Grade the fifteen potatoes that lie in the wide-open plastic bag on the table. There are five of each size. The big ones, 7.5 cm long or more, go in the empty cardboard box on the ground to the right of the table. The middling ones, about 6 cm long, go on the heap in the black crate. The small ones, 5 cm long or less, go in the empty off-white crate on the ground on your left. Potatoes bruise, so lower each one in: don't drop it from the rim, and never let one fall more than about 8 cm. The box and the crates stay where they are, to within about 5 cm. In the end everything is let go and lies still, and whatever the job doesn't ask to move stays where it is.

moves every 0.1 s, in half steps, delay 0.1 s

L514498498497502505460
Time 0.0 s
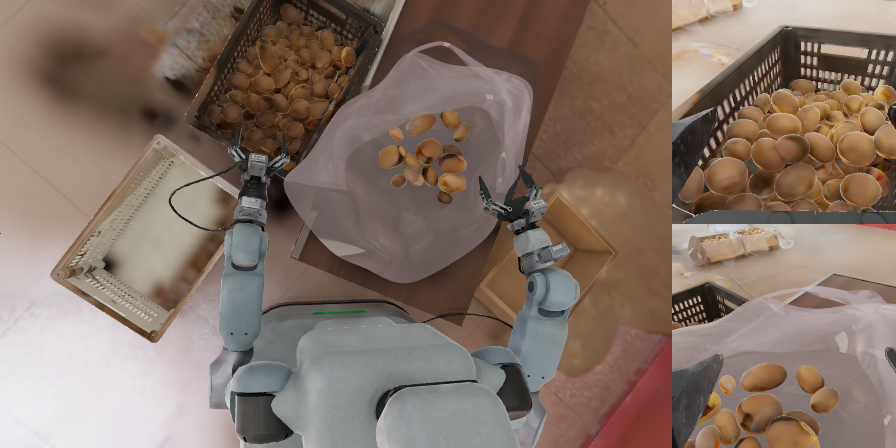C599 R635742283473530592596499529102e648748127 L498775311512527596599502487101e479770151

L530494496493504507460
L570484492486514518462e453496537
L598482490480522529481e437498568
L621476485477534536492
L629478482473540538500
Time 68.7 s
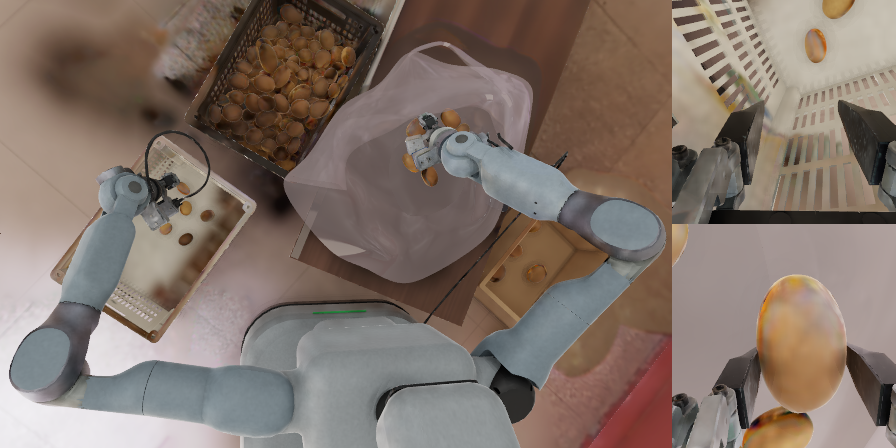C599 R609797317502591541456464582054e655663241 L436811276509598517416517449047e413695187

R498406486 L540400512
R497392492 L544412512
R496412503 L536438509
R496440503e497458478 L523460509
R498472498e493474491 L508482503
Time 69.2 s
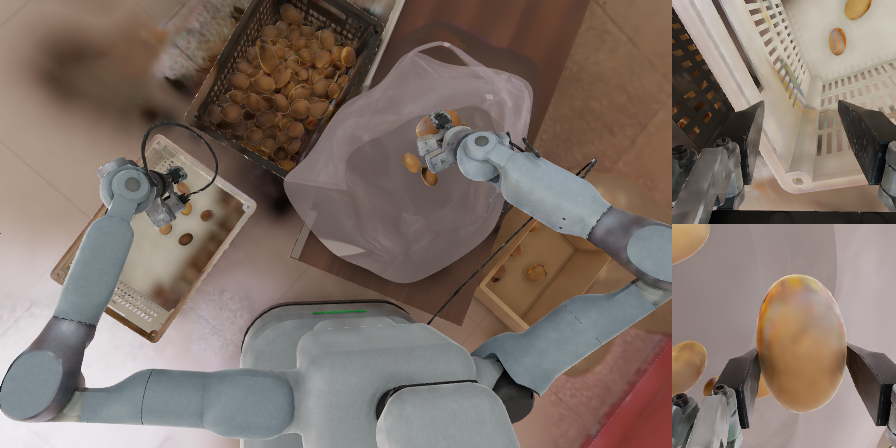C599 R609777314502591541456464582054e659653233 L445793278510598518416518449047e413692183

R498488502 L502492502
L500496500
L500496502
L500496502
L500496502
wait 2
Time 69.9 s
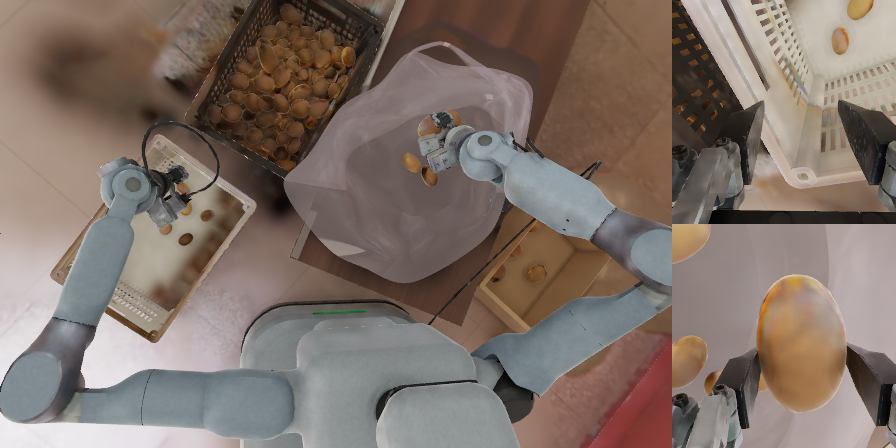C599 R609775314502591541456464582054e660650230 L445792278510598519416518450047e413692183

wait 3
R511488494 L508494501500500500509
R522478487 L514486500500500500509
R552468470498500498490 L529476504500500498506
R574464453496500499490 L539472506
R598470439493502497490 L562468509499498496500
R611478430493502497490 L582466508497498494500
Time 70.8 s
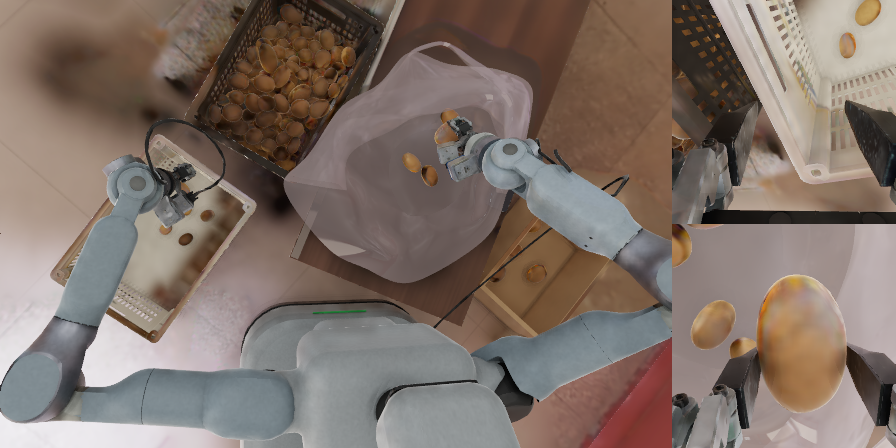C599 R624768305503592539454467583054e668647217 L453786278511598518417519447055e413692185

R618490424493504497490 L594468511497500494500
R618498424492504497490 L597472512497498494500
R617504425492502497490 L600478510495498495500
R617506427493504497490 L600480510495498493500
R615510425492504497490 L600484510497496492500
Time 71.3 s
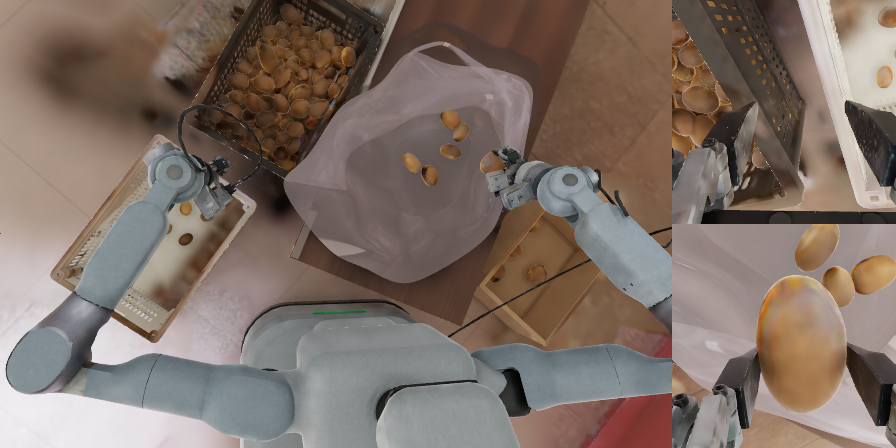C599 R654768286507594532454474585054e680649192 L477779281516598514421521443055e416694197

R617512425491502495490e523522408 L597486512495496493500
R621514426491504495490e507502424 L600488510495498493500
R619516426492506497490 L599490512495496493500
R625518426491504493490 L598492508493496493500
R624524424491504493490 L596492510495496493500
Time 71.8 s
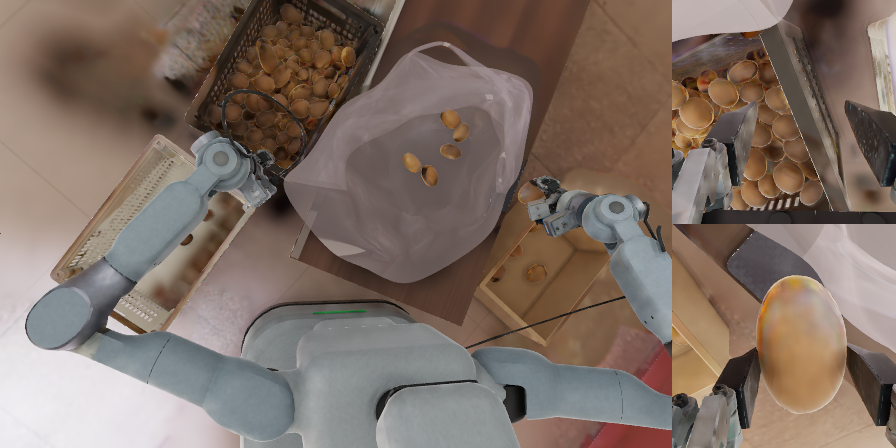C599 R683772267510596524454483587054e683649175 L503776283522597510425523438055e423696213

R620536424489504493490 L597494512495494493500
R620542424489504493490 L599496512493494493500
R617552427491504495490 L599496512493496493500
R615560427491504495490 L597498512493494493500
R605576430491504495490 L596500510493494493500
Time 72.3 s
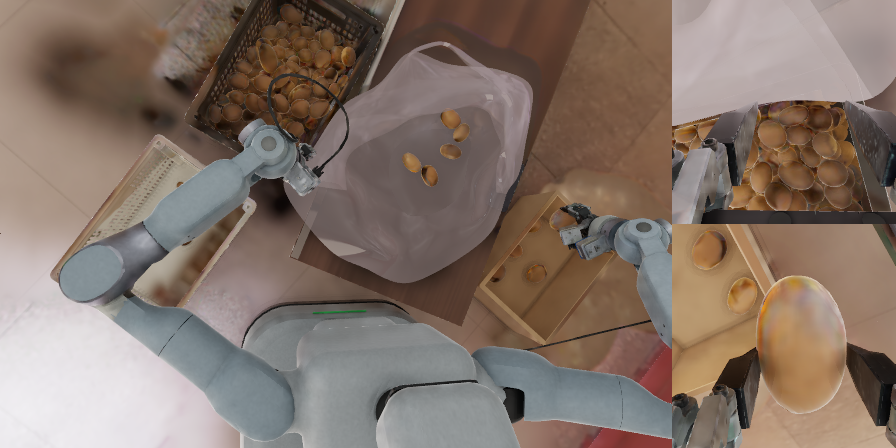C599 R712783249514598517454491589054e683649173 L529774286528596505430524433055e434699230

R599586431491504495490 L598502510493494493500
R590598437491504495490 L598504510493494493500
R586602439491502495490 L598504510493494493500e562500552
R575612447492502497490 L599508512493494493500e566498549
R572616451493504497490 L595510515495496495500
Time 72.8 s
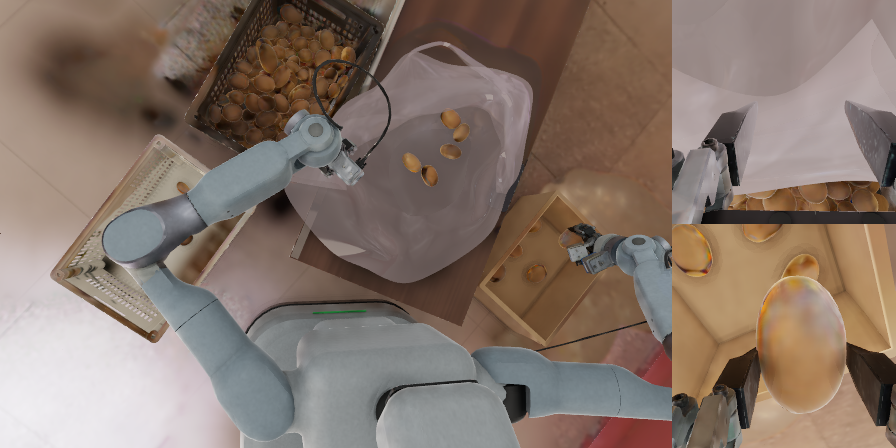C599 R733808235518598510455499589054e689667175 L554774288534594501436524427055e450701243

R561622461495502497490 L595512513493496495500
R555624464495502497490 L596516510493494493500
R546628471 L597518512493494493500
R543626474498504498490 L594522511493494495500
R536612483 L591522511495494497500
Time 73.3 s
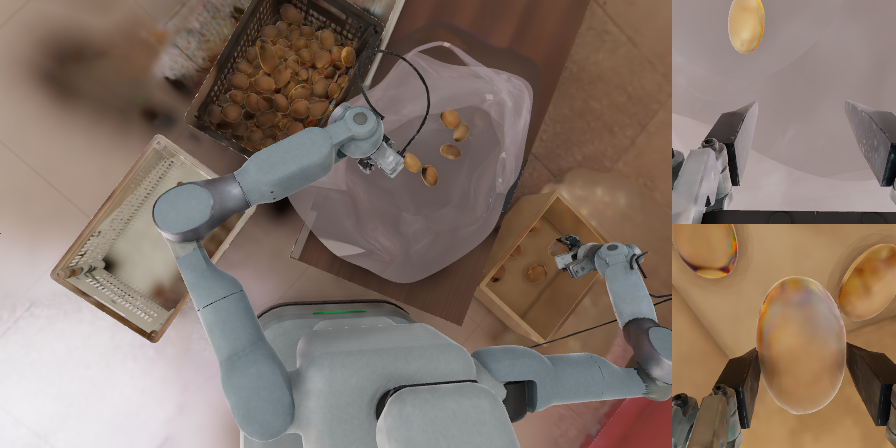C599 R745841226519598506455503589054e691698175 L579777290539592497440523424055e468705253

R529598492499504496490 L586524510495496497500
R525574494e473598508 L568522508495498497500
R516556496e473576512 L549520507495498497500
R516538498 L533516507
R512530496 L527512504
